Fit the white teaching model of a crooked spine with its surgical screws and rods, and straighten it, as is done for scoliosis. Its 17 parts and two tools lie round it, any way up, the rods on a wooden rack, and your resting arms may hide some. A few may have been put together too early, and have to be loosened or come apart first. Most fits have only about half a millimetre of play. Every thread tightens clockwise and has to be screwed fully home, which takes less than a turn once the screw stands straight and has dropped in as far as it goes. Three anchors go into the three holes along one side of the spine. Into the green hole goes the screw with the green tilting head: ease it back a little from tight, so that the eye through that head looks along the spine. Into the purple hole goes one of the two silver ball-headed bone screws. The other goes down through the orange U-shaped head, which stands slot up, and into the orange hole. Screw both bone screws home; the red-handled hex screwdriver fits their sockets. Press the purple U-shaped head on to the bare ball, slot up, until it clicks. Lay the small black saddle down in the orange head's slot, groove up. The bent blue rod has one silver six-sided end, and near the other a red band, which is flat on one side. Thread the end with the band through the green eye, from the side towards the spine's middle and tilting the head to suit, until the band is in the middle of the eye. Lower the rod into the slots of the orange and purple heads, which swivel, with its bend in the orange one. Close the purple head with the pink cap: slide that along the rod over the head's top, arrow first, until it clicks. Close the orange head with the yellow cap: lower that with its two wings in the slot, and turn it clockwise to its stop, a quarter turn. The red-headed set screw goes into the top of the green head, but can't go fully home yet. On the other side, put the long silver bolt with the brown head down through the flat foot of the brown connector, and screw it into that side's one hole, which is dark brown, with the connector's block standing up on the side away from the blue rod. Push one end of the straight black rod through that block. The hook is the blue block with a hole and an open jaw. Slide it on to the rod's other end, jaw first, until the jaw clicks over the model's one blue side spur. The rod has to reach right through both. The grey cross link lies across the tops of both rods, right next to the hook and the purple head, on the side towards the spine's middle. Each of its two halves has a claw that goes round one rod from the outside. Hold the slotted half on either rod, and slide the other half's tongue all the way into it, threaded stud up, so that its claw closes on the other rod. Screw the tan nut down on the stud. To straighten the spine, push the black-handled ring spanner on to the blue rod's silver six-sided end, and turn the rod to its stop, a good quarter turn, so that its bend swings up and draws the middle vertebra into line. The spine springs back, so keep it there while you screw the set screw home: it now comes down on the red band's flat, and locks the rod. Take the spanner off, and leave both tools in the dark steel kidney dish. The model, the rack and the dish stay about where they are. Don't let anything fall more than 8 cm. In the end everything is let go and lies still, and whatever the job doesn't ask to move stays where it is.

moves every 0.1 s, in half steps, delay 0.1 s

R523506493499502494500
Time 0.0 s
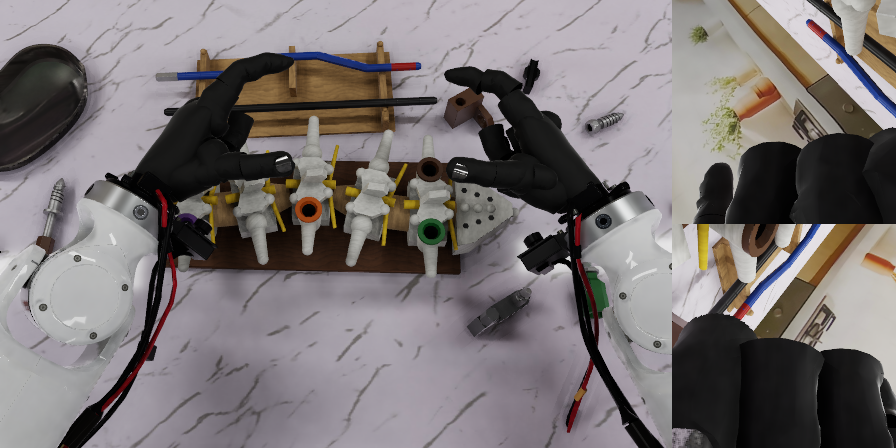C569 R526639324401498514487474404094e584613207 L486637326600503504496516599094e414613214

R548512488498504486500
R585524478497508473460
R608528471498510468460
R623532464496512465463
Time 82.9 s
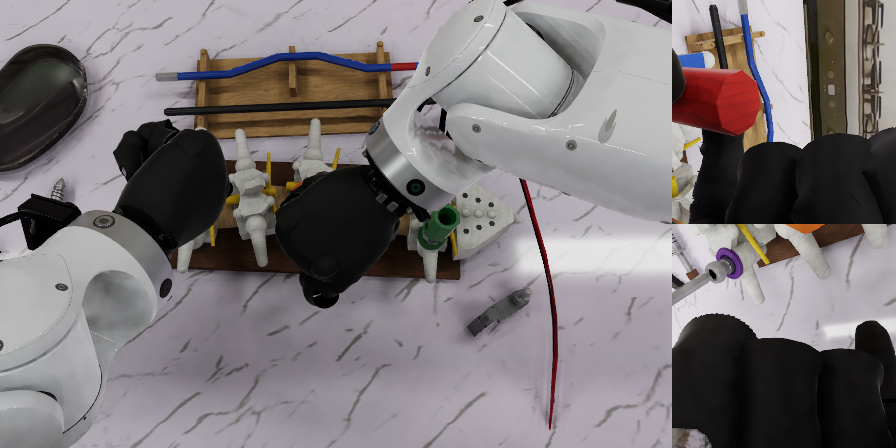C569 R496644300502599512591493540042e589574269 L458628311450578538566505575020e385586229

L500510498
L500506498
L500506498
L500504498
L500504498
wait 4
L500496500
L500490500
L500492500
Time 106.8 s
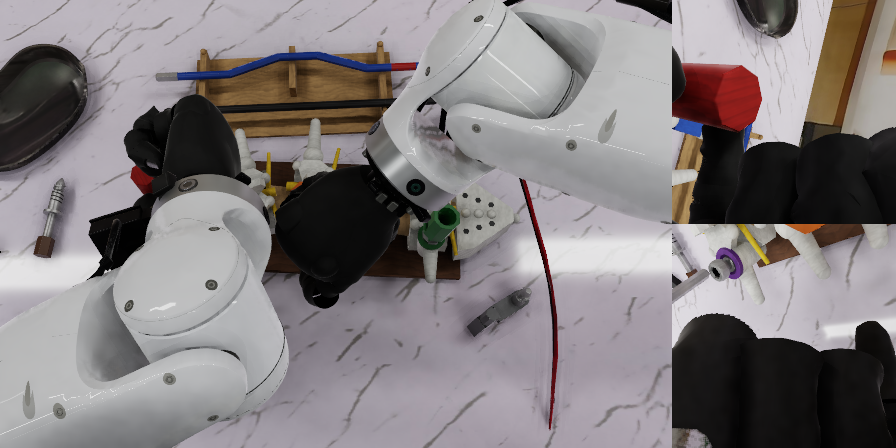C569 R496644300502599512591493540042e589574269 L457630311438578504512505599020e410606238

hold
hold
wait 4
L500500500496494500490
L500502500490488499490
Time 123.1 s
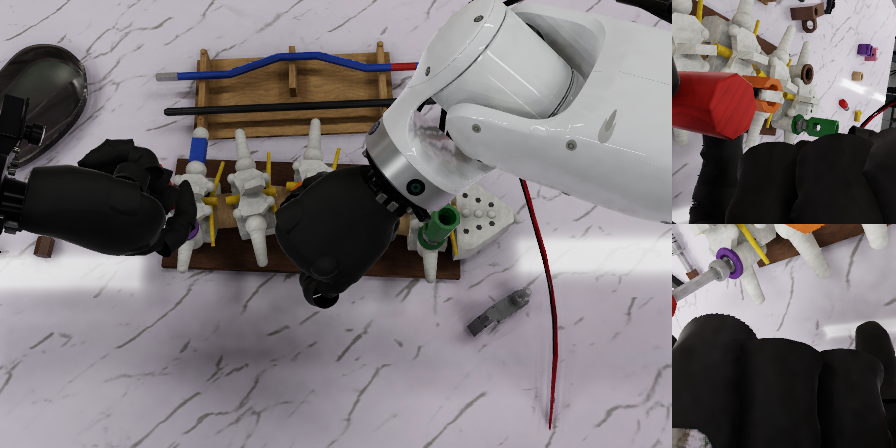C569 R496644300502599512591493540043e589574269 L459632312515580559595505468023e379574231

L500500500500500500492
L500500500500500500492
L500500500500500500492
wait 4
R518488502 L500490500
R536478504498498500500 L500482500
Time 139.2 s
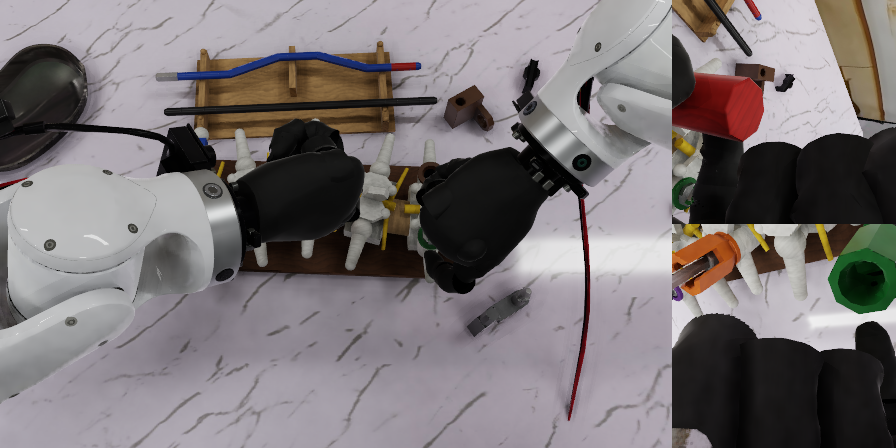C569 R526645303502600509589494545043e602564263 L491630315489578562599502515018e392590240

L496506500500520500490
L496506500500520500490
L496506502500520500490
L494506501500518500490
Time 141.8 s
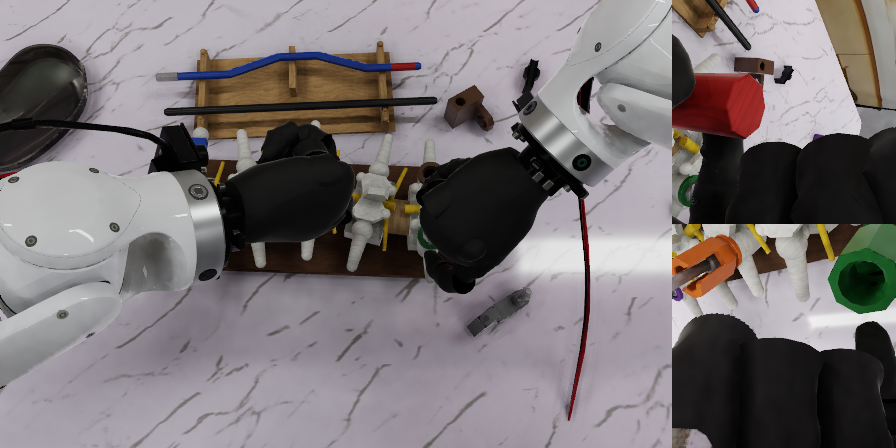C569 R526645303502600509589494545043e602564263 L490631315488577563599502516018e391589239

L502498496500482500490
L504498497500482500490
L504498497500490498490
L505498495
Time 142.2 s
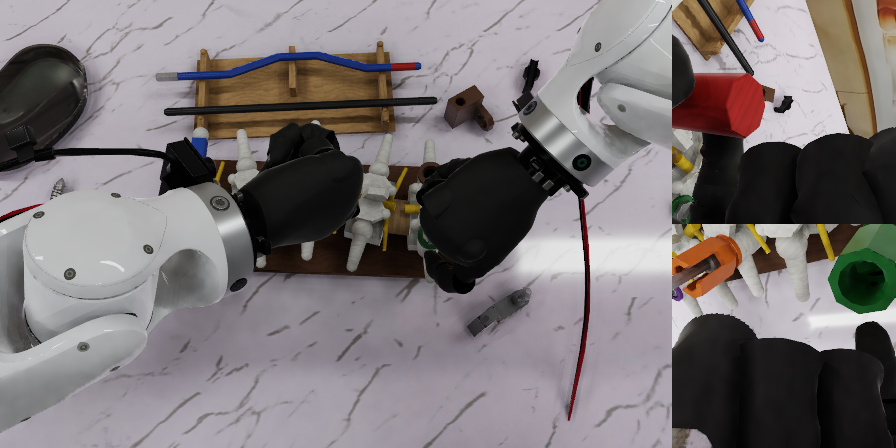C569 R526645303502600509589494545043e602564263 L490631315481577561596502527018e393593238

L502498496
L502496496
L502496496
L504498497
L502498498
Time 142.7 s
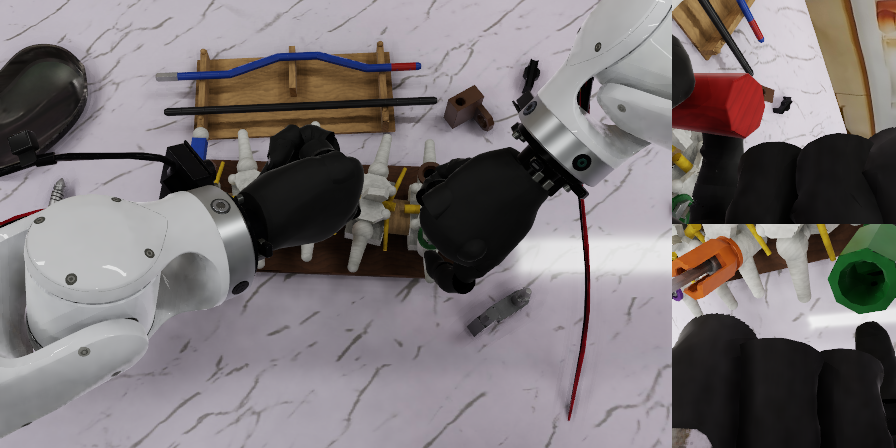C569 R526645303502600509589494545043e602564263 L490631315481577561596501528018e393593238

hold
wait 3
L502498500500514500490
L502498500502530498490
L495500505506538499490
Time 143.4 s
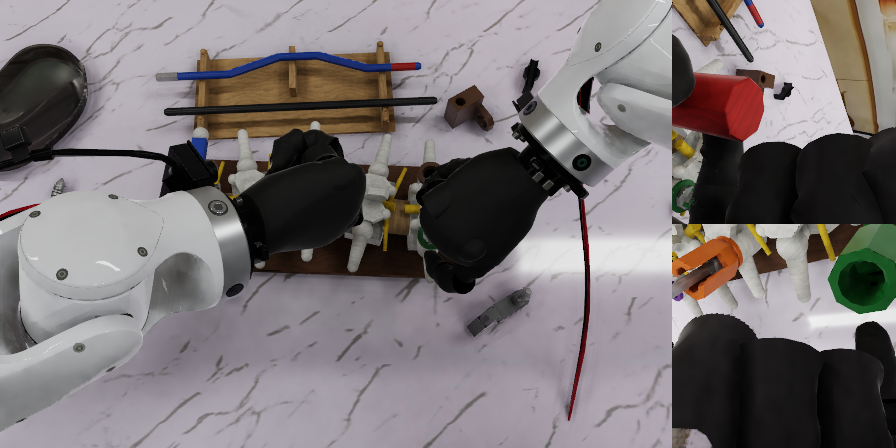C569 R526645303502600509589494545043e602564263 L492631314487578562598500520018e392591238

L495500507506542499490
L495500507504544498490
L495500507506544501490
L495500509504542500490
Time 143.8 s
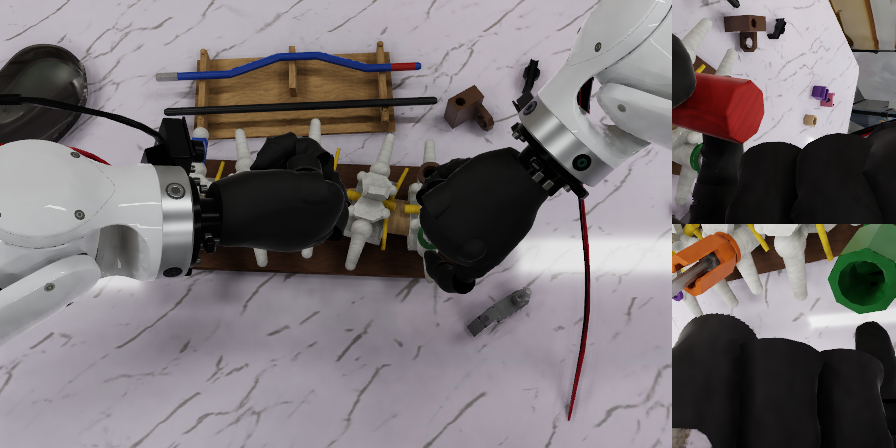C569 R526645303502600509589494545043e602564263 L492631313509576565599498488018e389585241

L495500509502542500490
L497500512502544500490
L499500512502544500490
L499500512502544500490
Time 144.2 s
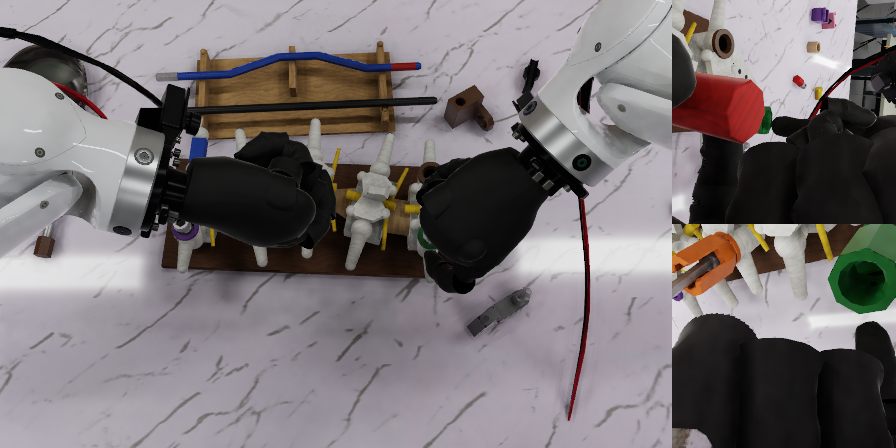C569 R526645303502600509589494545043e602564263 L491631313531575558590498456018e391582248

L499500510502544500490
L501500510504542500490
L501500510504542500490
L501500510502534500490
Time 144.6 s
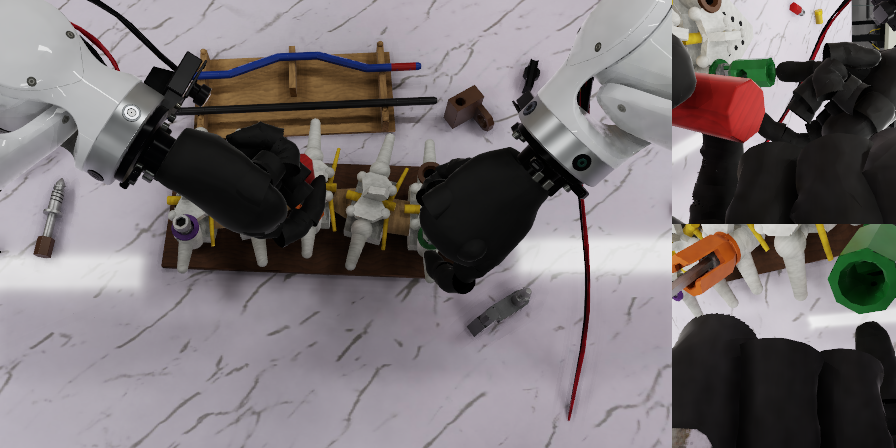C569 R526645303502600509589494545043e602564263 L491631313548575546571498429018e398582257

L503500510502526500490
L501500508502512500490e517478528
L501500508e502478516
L497502506
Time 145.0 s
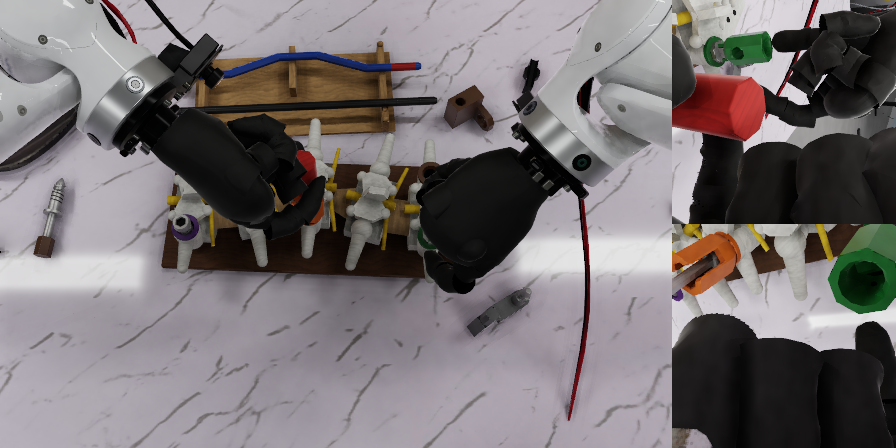C569 R526645303502600509589494545043e602564263 L492632313555574538559498419018e403580264

L499500506
L499500506
L500500504
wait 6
L500500502500500500517
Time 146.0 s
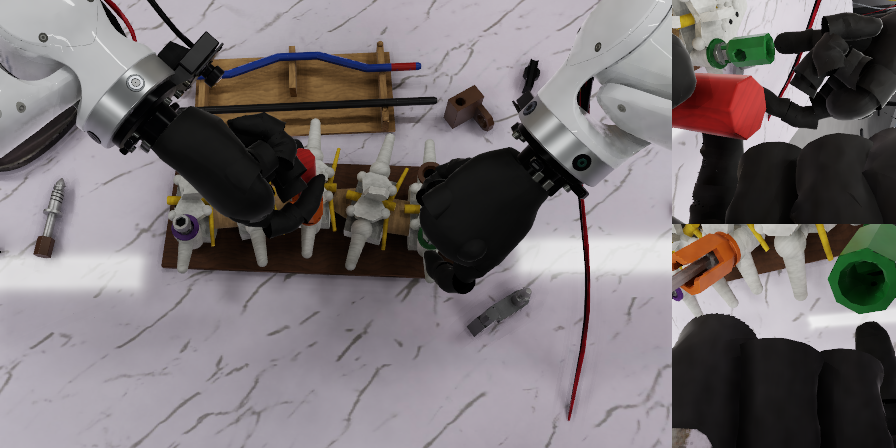C569 R526645303502600509589494545043e602564263 L492632314555574538559498419018e403579264

L500500500500500500517
L500500500500500500508
hold
hold
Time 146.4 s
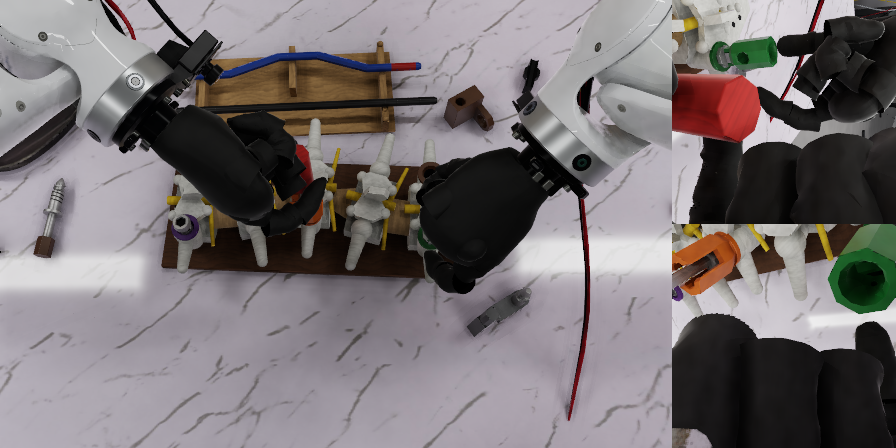C569 R526645303502600509589494545043e602564263 L491632314554574539559499420027e403579264

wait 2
L500498498500484500500
L500498500500466502500
L498498498498450502500
L500496496498442502500
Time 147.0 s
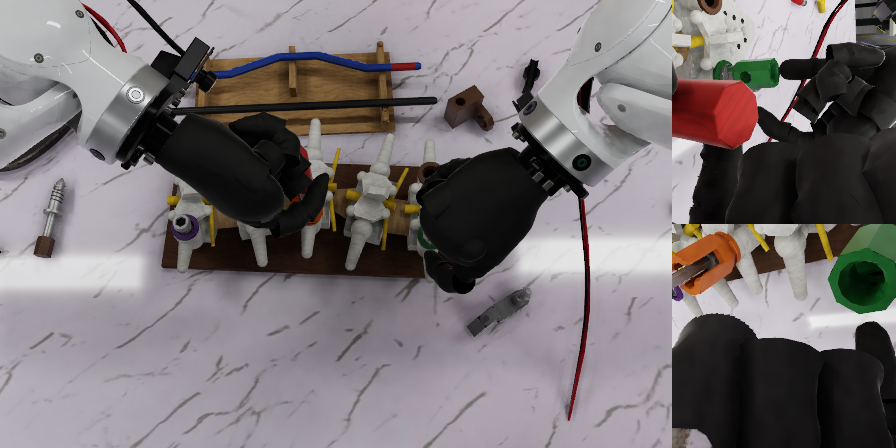C569 R526645303502600509589494545043e602564263 L492631316543575550576499436027e397579258

L499496492498438502500
L501494492498438502500
L501496490498440500500
L501496490500440500500
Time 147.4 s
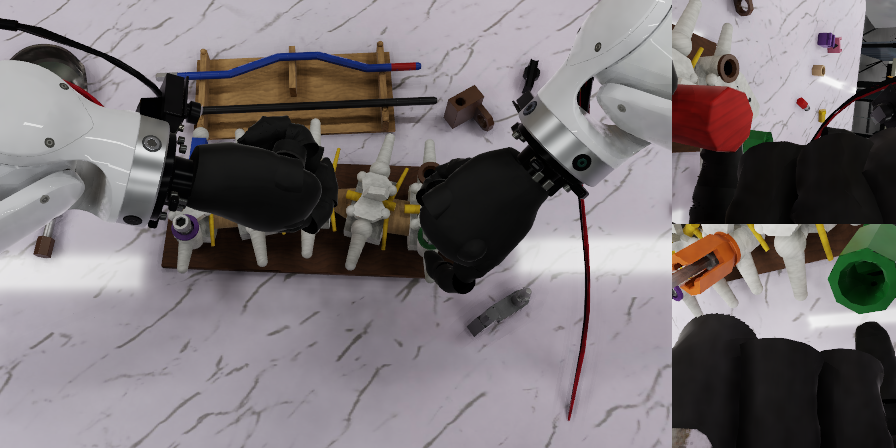C569 R526645303502600509589494545043e602564263 L491631316518576562596500472027e389580248

L499500490500440500500
L503498488500440498500
L505498489498438498500
L508498487498440498500
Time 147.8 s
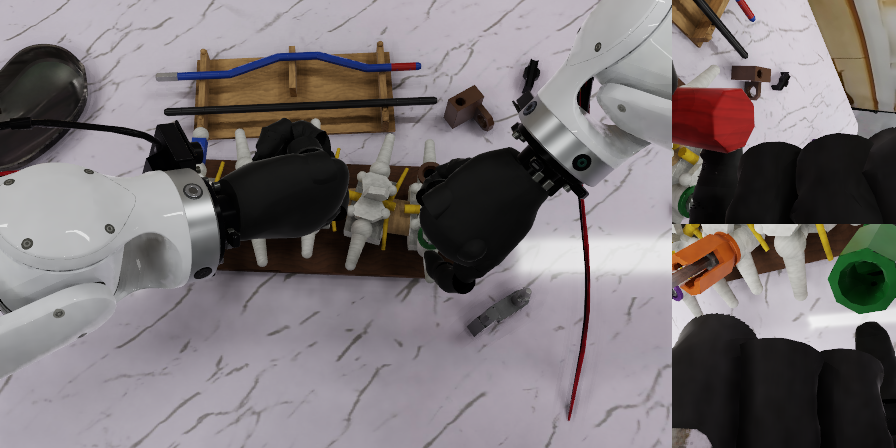C569 R526645303502600509589494545043e602564263 L489631316487576564598501518027e390586242

L509498489500444498500e553562498
L509500491500446496500e564564502
L509500491498460496500
L509502491498472498500
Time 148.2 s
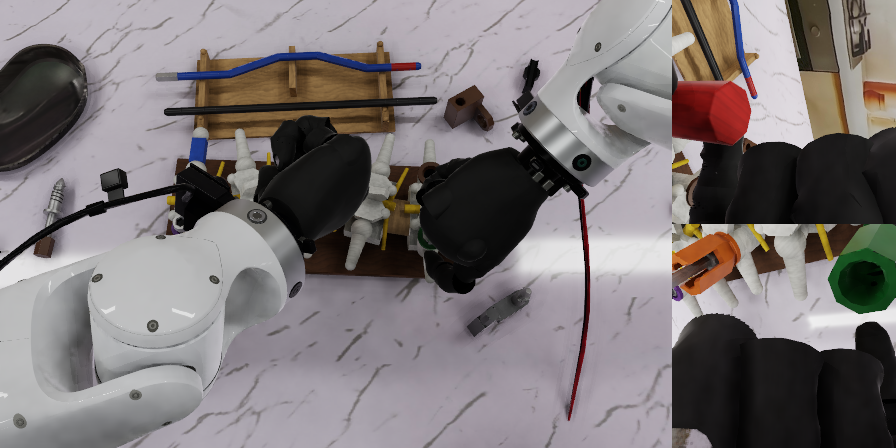C569 R526645303502600509589494545043e602564263 L490631315462576553581499558027e400598241

L504502498500484500500
L504502500
hold
hold
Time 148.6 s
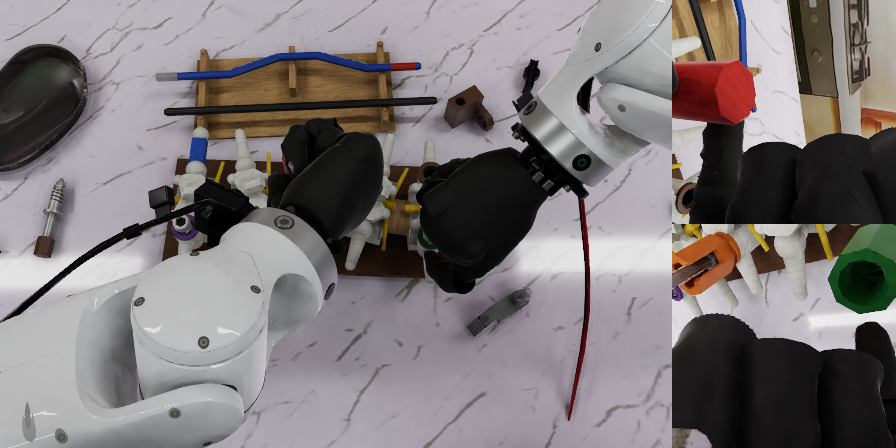C569 R526645303502600509589494545043e602564263 L490631315459576550577499564027e405602241

hold
L495502505
L491500507
L493498505
L496498503
L500498502500500500478
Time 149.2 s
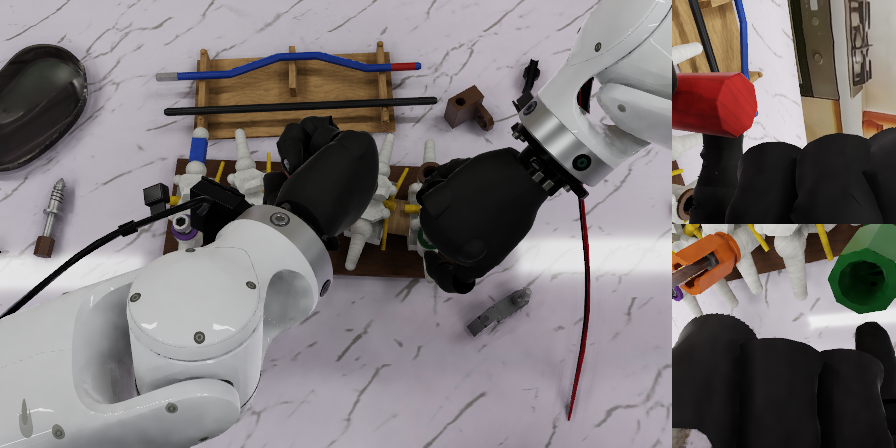C569 R526645303502600509589494545043e602564263 L489631315459576550577500564027e404602240

L500498502500500500478
L500498504500500500492
L500498504500500500492
L500498502500500500492
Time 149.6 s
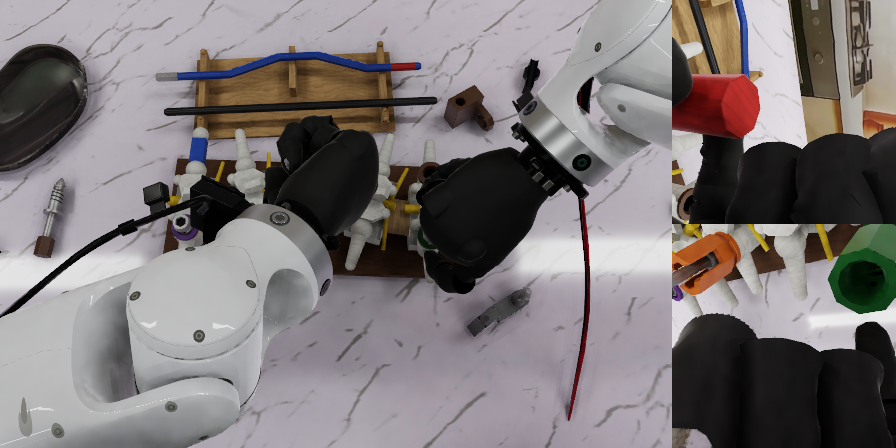C569 R526645303502600509589494545043e602564263 L489631315459576550577500564019e403601241

L500498500502516500490
L502500500502530500490
L498500500504540502490
L500498500504544502490
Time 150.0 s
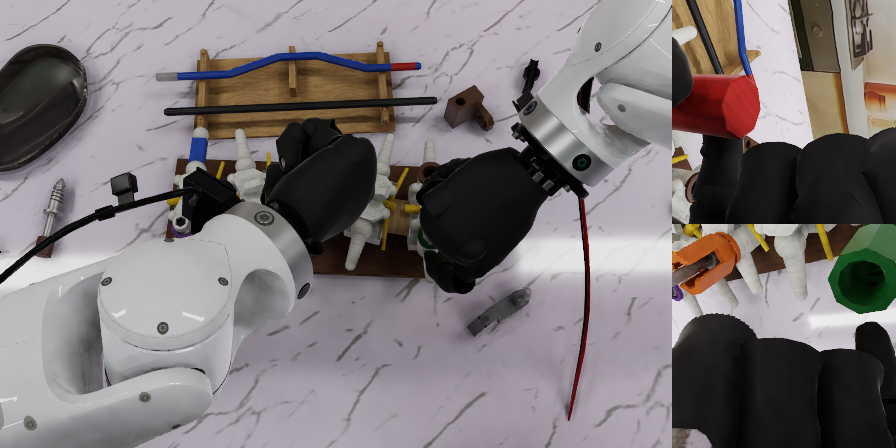C569 R526645303502600509589494545043e602564263 L490631315467576556586499552019e399597241

L498498500504544502490
L498500502504544502490
L498502502502544502490
L496502503502544502490
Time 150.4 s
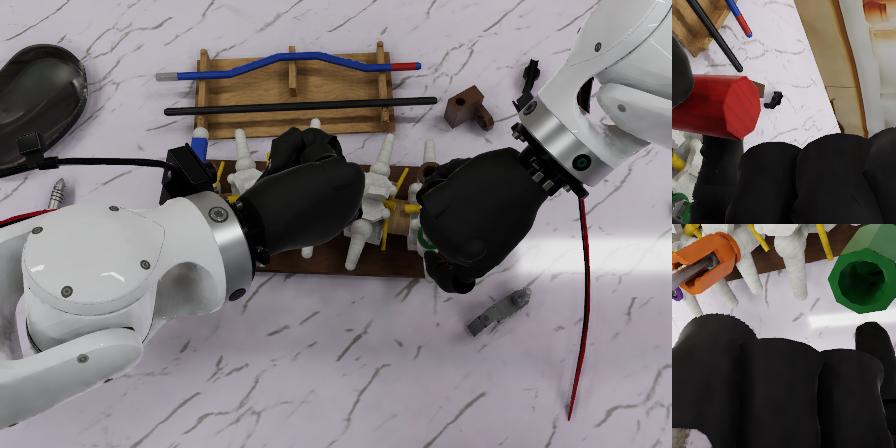C569 R526645303502600509589494545043e602564263 L491631315487574566598499520019e390587241

L496502503502544500490
L495502505502544500490
L495502505500544502490
L497502506500544502490
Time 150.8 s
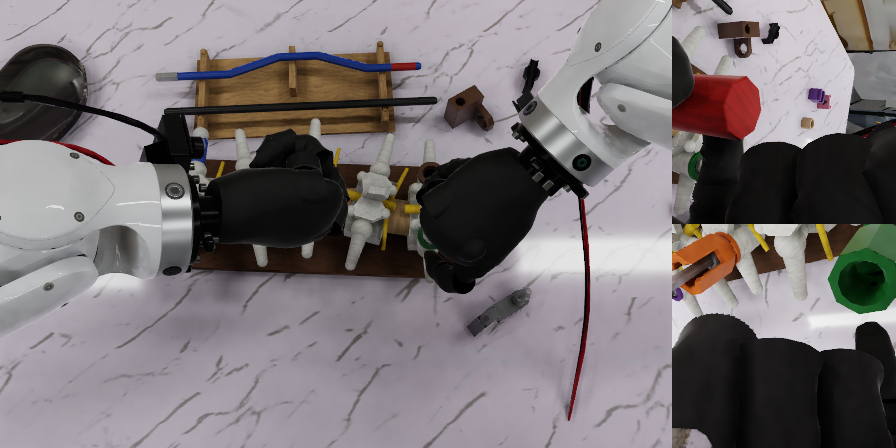C569 R526645303502600509589494545043e602564263 L492631314512574566598499482019e388580245

L497502506502544500490
L499502506502544500490
L499504506500544500490
L499502506500542500490
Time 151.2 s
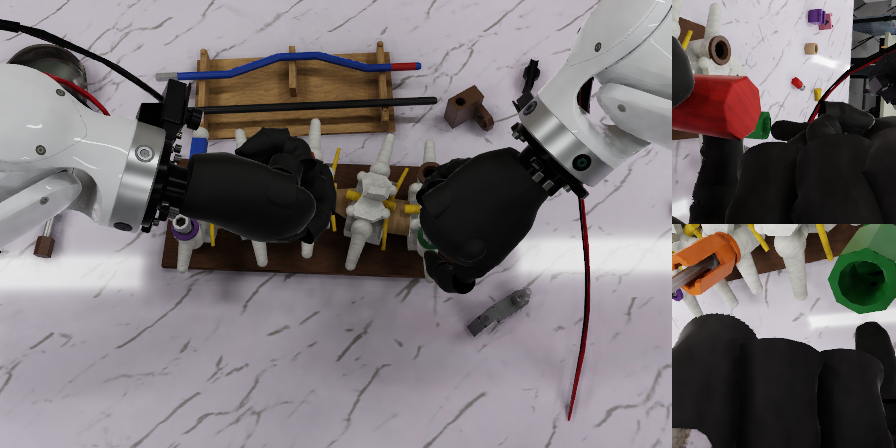C569 R526645303502600509589494545043e602564263 L492631314532573560589499454019e390579250

L499502508502534500490
L499502506502526500490
L500502504500512500490
L500502504
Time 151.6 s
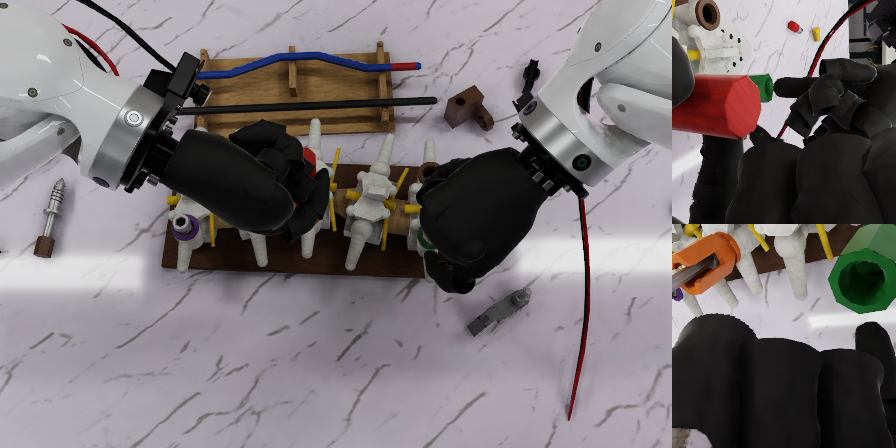C569 R526645303502600509589494545043e602564263 L492631314545573552576499435019e395578256

hold
hold
L498502502500500502516
L498502502500500502516
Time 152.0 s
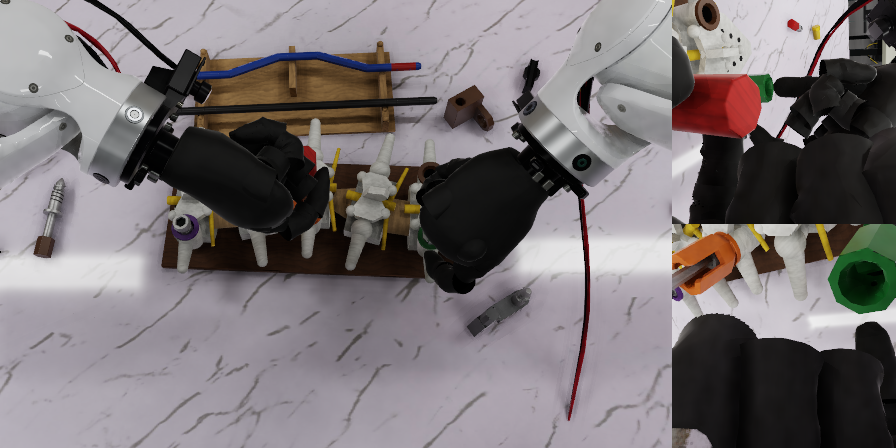C569 R526645303502600509589494545043e602564263 L492631315545573552576499435019e395578257

L500500502500500500510
L502500498
hold
hold
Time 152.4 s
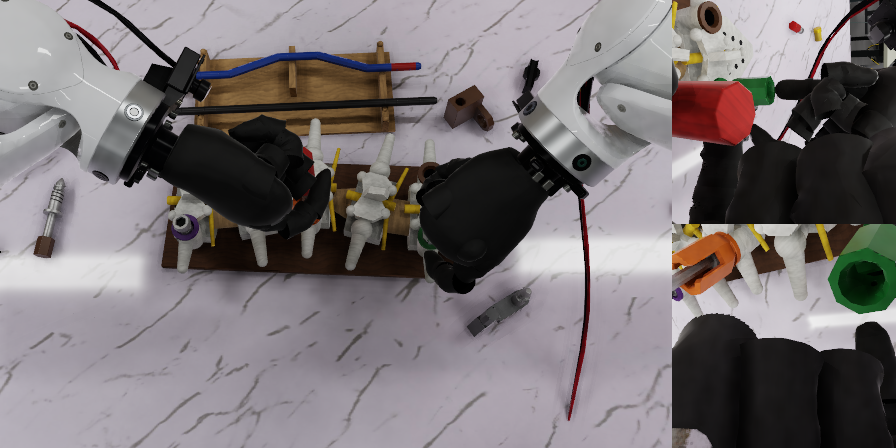C569 R526645303502600509589494545043e602564263 L492631315544573552576500435026e395578257

L500500498498484502500
L498500498498468502500
L497498494498454502500
L497498494496444502500
L499498490496442502500
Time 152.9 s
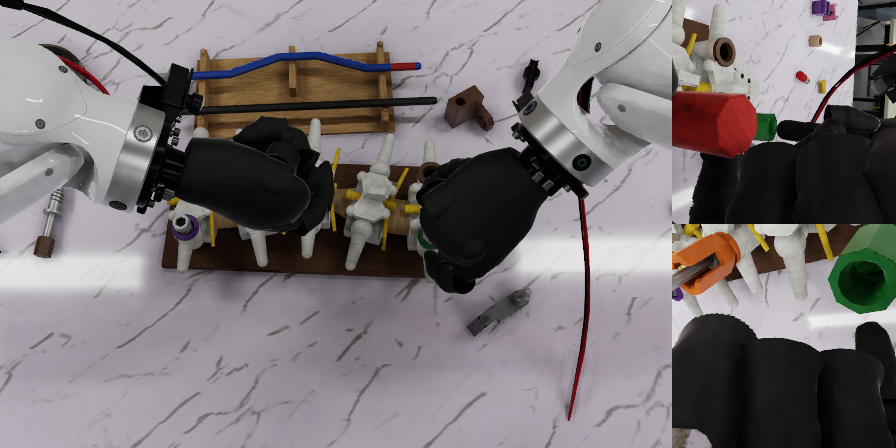C569 R526645303502600509589494545043e602564263 L491632316527575561591500459026e391579251

L501498488496442502500
L501496488496444500500
L503496488498444498500
L503498490500442498500
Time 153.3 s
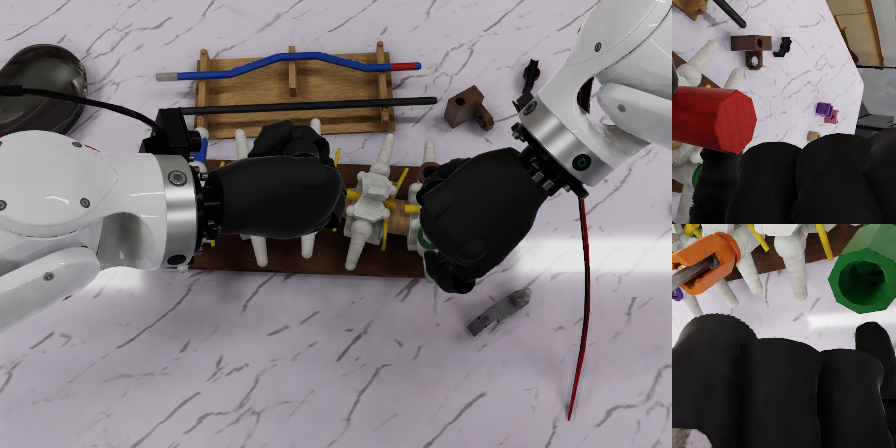C569 R526645303502600509589494545043e602564263 L489632317494576565600501508027e389584243

L507498489500442498500
L507496489500442498500
L507496491498442496500
L509498491498446496500
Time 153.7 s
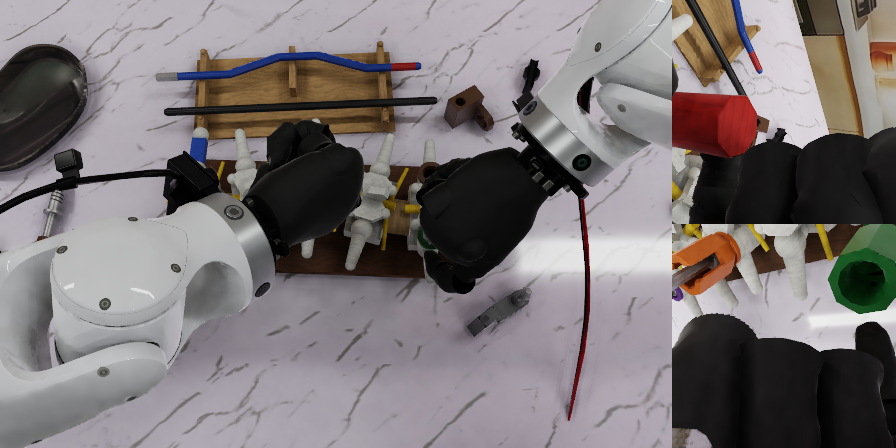C569 R526645303502600509589494545043e602564263 L489631316467576556587500550027e397595241

L507498493498448498500
L507500495500462498500
L506500499500474498500
L500502500500486500500
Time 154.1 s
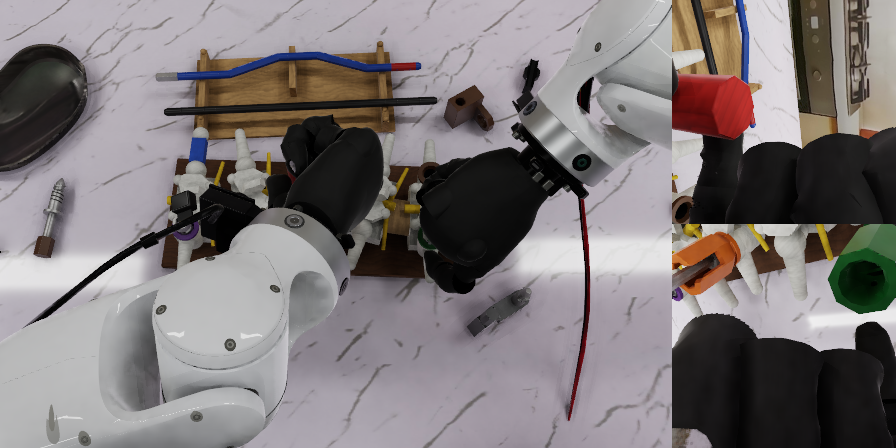C569 R526645303502600509589494545043e602564263 L490631315454576546570499571027e409604240

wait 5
L498500502
hold
hold
L498500502500500500478
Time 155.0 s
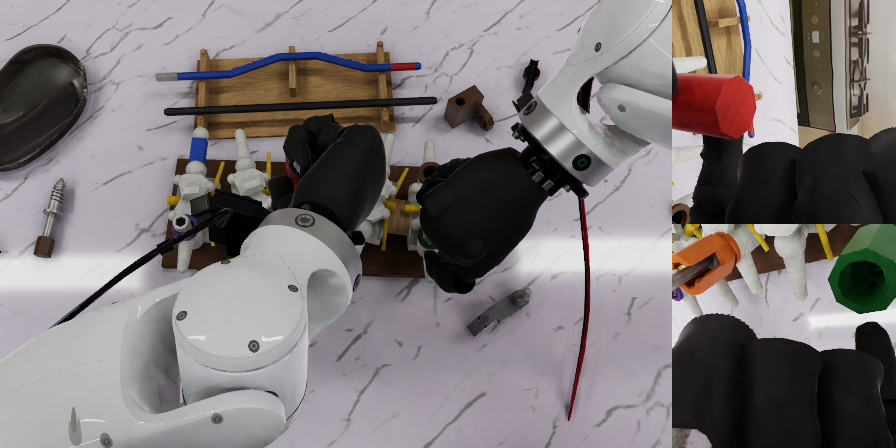C569 R526645303502600509589494545043e602564263 L490631315452576544567499574027e411606240

L498500500500500500478
L498500500500500500492
L498500500500500500492
L500500500500500500492
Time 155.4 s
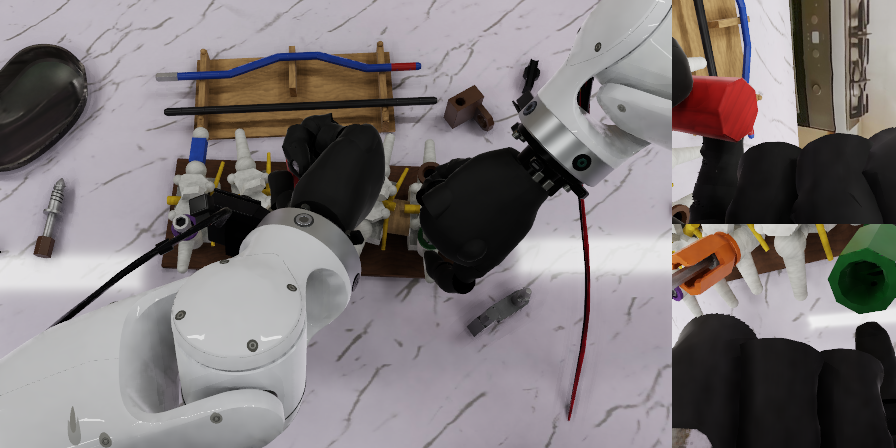C569 R526645303502600509589494545043e602564263 L489631315452576544567499574019e409605240

L500500500500514500490
L502500500500528500490
L498500500500538502490
L500500500502542502490
L498500500502544502490
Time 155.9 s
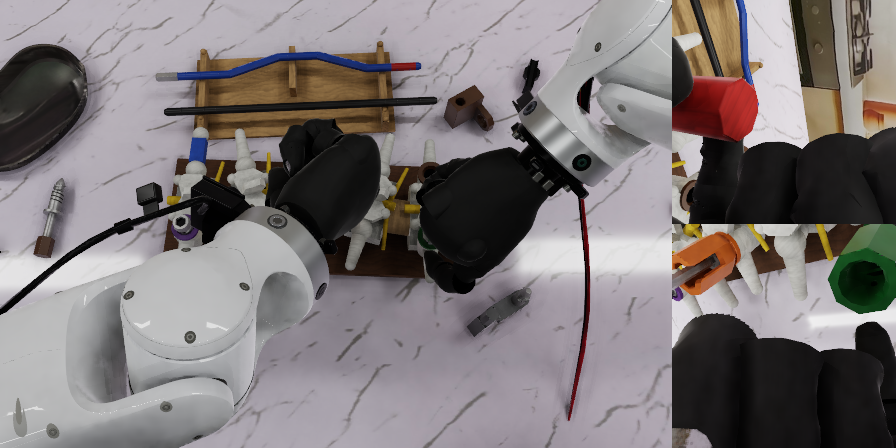C569 R526645303502600509589494545043e602564263 L490631315465576555584499555019e401598240

L498500502502542502490
L498500502502532502490
L498500502502524502490
L498500502500514502490
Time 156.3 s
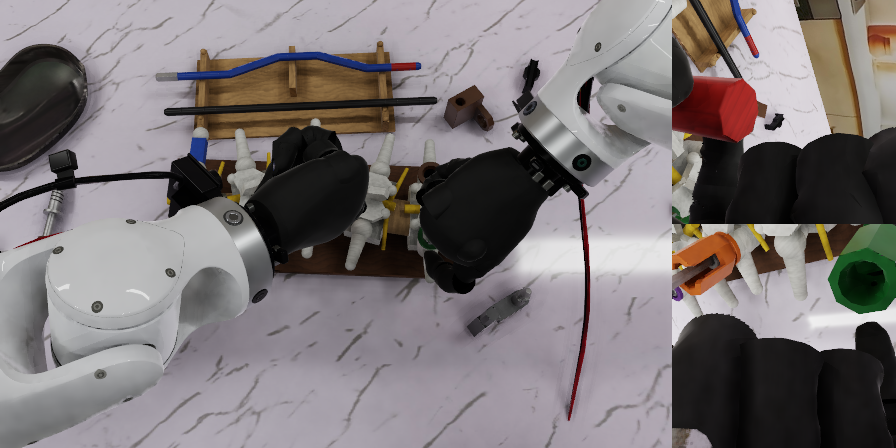C569 R526645303502600509589494545043e602564263 L491631315480575562595499532019e393591241

L496502503
hold
hold
hold
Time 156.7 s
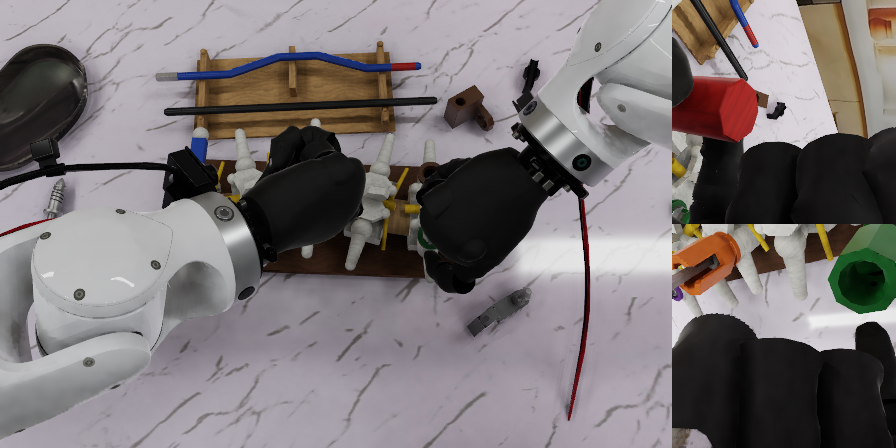C569 R526645303502600509589494545043e602564263 L491631315481576563595500530019e391588241

L500502500500512500490
L500502500500524500490
L498500502500530500490
L498500502500532500490
L498500504502532500490
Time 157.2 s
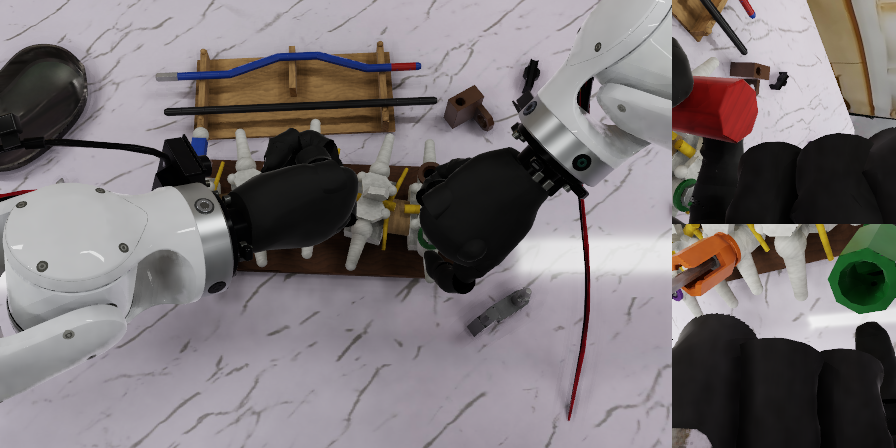C569 R526645303502600509589494545043e602564263 L491631315492576565599499513019e389585242

L498500504502532498490
L498500504500532498490
L498500504500532500490
L500500504500532500490
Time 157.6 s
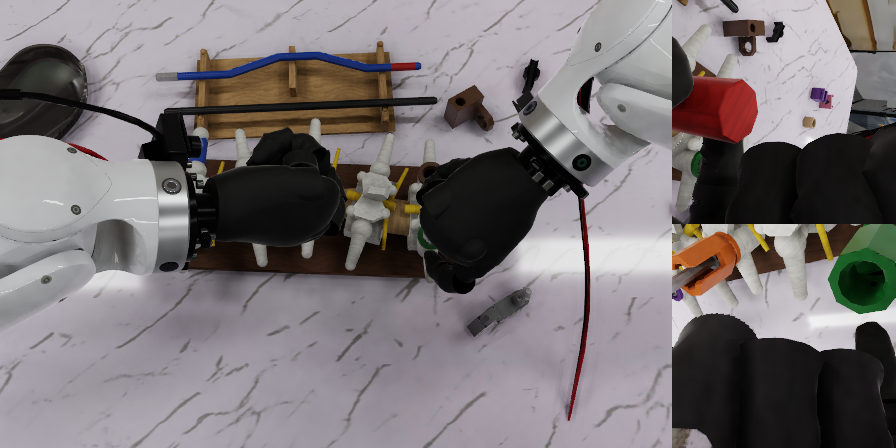C569 R526645303502600509589494545043e602564263 L491631314509575565599498488019e387581244

L500500504500532500490
L502500504502534500490
L502500504502534500490
L502500504500526500490
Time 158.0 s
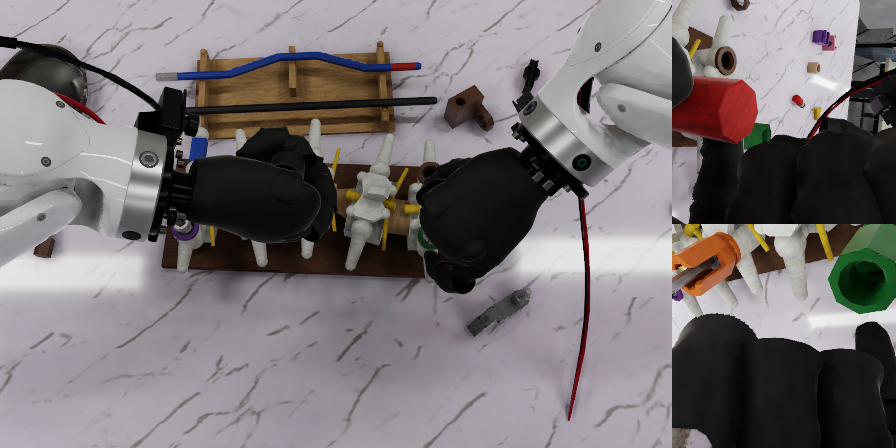C569 R526645303502600509589494545043e602564263 L491632314525575561593498464019e389579248

L502500504500522500490
L502500502500512500490
hold
hold
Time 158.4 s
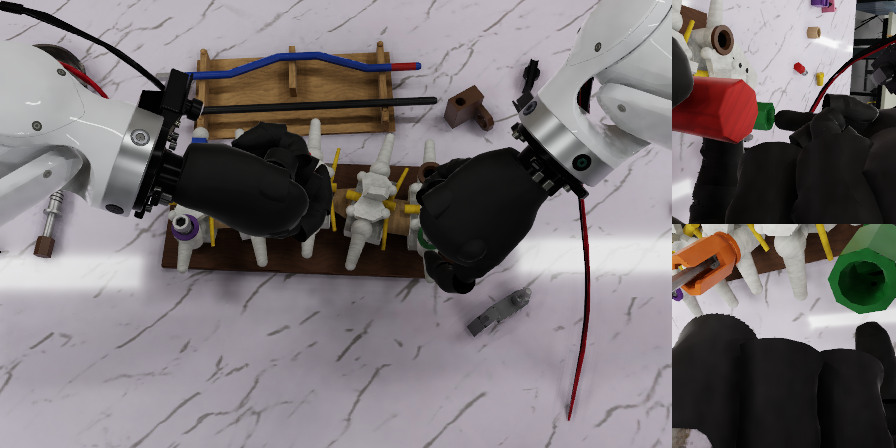C569 R526645303502600509589494545043e602564263 L491632314532575557588498453019e391578252

hold
L502500502500510500490
L502500500500520500490
L502500500500526500490
L502500500500526500490
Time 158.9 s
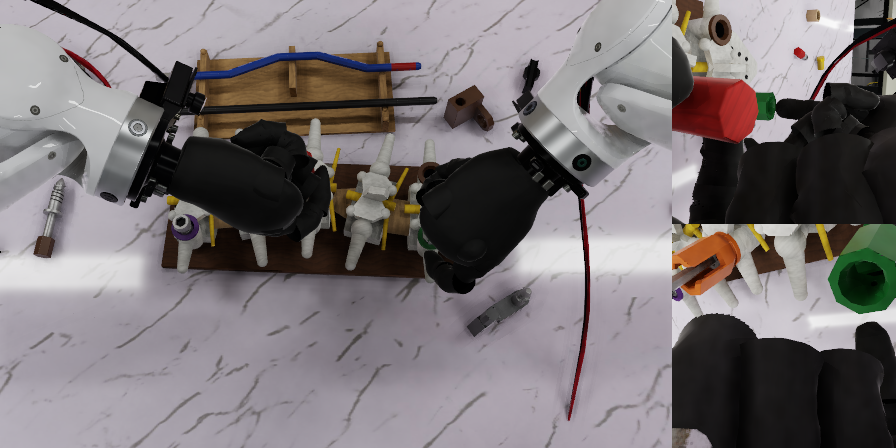C569 R526645303502600509589494545043e602564263 L491632314538575554583498445019e393578254

L502500502500526500490
L502500502500526500490
L502500502500522500490
L502502502500520500490
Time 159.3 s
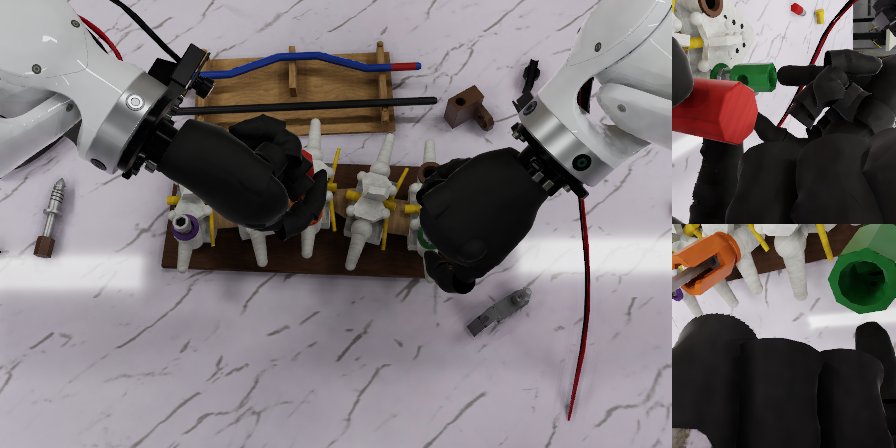C569 R526645303502600509589494545043e602564263 L492632314547576546572497430019e398578260

L502500502500512500490
Le503490510
Le498490504
hold
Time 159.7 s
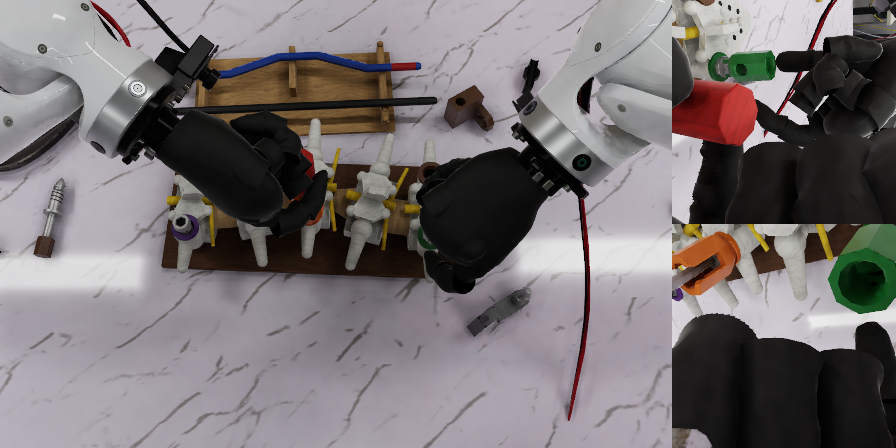C569 R526645303502600509589494545043e602564263 L492632314550576542567497425019e400578262

hold
hold
R507476505500504500500 L498500500500484500490
R513452508502508500500 L498500502500470500490
R545446530504530500500 L496500498500464500490
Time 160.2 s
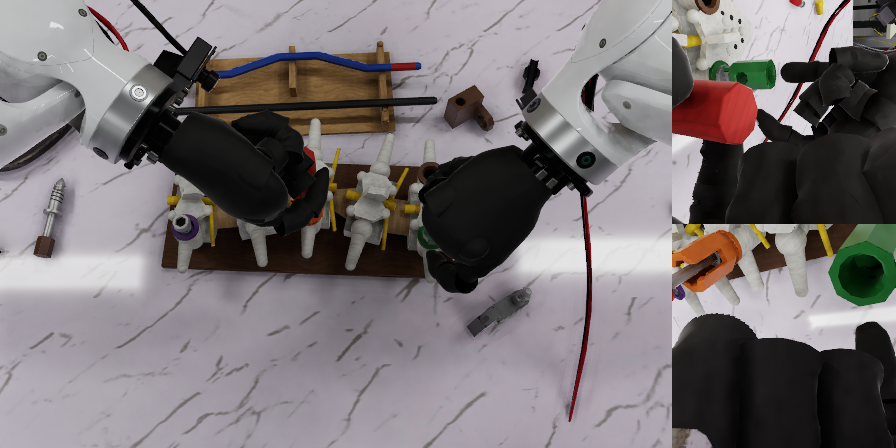C569 R527642303502600509590494543043e604563262 L492632315547576546572497431019e398577261

R573456543504548500500 L496500498500462500490
R602490554506564499500 L497492496500476500490
R608518557506570499500 L499482494500490500490
R614534556504570500500 L500464498
